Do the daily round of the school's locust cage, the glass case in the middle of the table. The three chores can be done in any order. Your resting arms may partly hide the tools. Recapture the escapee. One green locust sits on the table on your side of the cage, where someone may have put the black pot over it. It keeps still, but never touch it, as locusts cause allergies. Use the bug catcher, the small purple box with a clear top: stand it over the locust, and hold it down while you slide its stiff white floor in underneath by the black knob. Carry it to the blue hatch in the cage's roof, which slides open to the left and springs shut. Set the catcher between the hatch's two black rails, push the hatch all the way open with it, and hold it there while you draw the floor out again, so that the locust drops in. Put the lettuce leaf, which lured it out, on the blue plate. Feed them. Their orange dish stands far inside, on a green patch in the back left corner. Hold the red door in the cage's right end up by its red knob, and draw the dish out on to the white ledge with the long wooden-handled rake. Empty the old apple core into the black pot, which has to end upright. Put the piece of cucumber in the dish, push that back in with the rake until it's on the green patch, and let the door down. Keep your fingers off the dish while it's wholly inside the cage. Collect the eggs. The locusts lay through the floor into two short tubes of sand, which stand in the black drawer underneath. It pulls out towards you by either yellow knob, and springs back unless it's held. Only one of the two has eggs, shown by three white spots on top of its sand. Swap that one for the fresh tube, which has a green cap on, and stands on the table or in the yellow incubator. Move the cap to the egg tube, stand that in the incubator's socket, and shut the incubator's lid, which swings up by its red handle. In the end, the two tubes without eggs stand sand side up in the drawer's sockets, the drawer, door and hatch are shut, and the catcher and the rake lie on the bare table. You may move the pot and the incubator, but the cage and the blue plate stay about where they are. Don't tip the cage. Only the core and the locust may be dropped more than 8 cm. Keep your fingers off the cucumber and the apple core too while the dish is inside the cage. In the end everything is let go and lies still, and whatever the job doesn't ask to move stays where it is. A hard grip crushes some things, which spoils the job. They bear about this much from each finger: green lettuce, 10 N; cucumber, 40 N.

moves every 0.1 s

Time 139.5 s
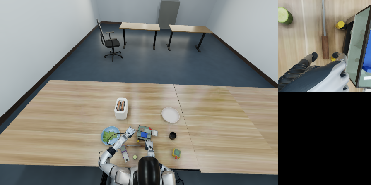C547 R527774324475596509505492600033e567751269 L496750344515597519557475578030e448725282

R487500499500500502500 L501495503
R489499499e494499506 L501497501e500500500
R487499500 L500498501
R486500500501499501500
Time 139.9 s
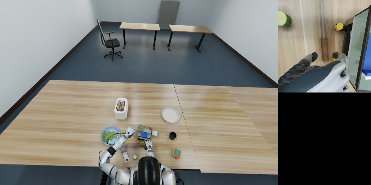C547 R526774324475596509507492599033e566751271 L496749344516597520557474578030e448725282

R487500499e492500504 Le500500500
R487499499501499501500
R487500500501500501500
R487499499
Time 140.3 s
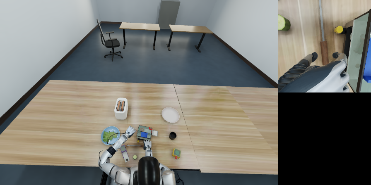C547 R524775324475596509509493599033e563751271 L497749344516597521557474578030e448725282

R490498499
R492496499502497501500
R491496499502497501500
R491496499502497501500
